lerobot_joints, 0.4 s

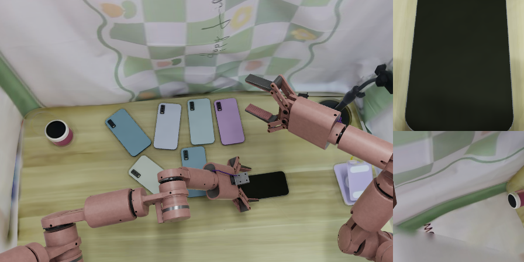R joints -65 95 119 -126 57 97 69, 481 -110 337, 56 78 -28, -32 -10 -94, 79. L joints -125 -116 148 -69 -20 58 0, 349 -157 28, 10 -64 -76, -99 -17 1, 81. Camera 144 -2 1015, 35 0 -94, 0 -100 0
{"right_j1.pos": -64.6, "right_j2.pos": 95.3, "right_j3.pos": 119.5, "right_j4.pos": -126.4, "right_j5.pos": 56.9, "right_j6.pos": 96.8, "right_j7.pos": 69.5, "right_grip.pos": 97, "left_j1.pos": -124.6, "left_j2.pos": -115.8, "left_j3.pos": 148.4, "left_j4.pos": -69.1, "left_j5.pos": -20.5, "left_j6.pos": 58.2, "left_j7.pos": 0.0, "left_grip.pos": 99}

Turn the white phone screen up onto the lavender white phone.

{"right_j1.pos": -64.6, "right_j2.pos": 95.3, "right_j3.pos": 119.5, "right_j4.pos": -126.4, "right_j5.pos": 56.9, "right_j6.pos": 96.8, "right_j7.pos": 69.5, "right_grip.pos": 100, "left_j1.pos": -120.4, "left_j2.pos": -113.1, "left_j3.pos": 147.2, "left_j4.pos": -87.3, "left_j5.pos": -4.7, "left_j6.pos": 77.6, "left_j7.pos": -24.3, "left_grip.pos": 100}
